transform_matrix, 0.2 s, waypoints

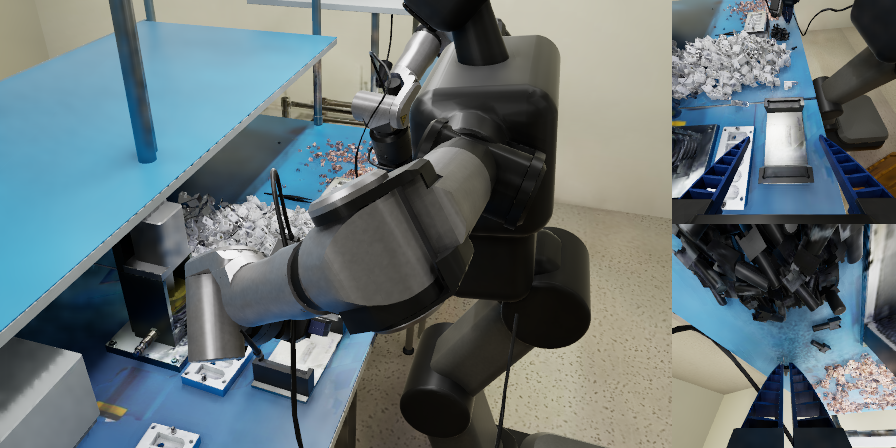R 168 -356 12, -16 -30 -94, 88 -48 0, 7. L 238 240 111, -5 -74 -67, -100 7 0, 102. Camera -49 917 755, 26 -81 -54, -95 -30 0
right matrix: 0.456 0.875 -0.163 0.168 0.823 -0.484 -0.298 -0.356 -0.339 0.002 -0.941 0.012; gripper: 0.007
left matrix: -0.052 -0.997 -0.052 0.238 -0.665 0.073 -0.744 0.240 0.745 -0.005 -0.667 0.111; gripper: 0.102

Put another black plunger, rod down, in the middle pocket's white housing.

right matrix: 0.456 0.875 -0.164 0.167 0.824 -0.484 -0.295 -0.355 -0.338 0.000 -0.941 0.014; gripper: 0.001
left matrix: -0.052 -0.997 -0.052 0.238 -0.664 0.074 -0.744 0.240 0.746 -0.004 -0.666 0.111
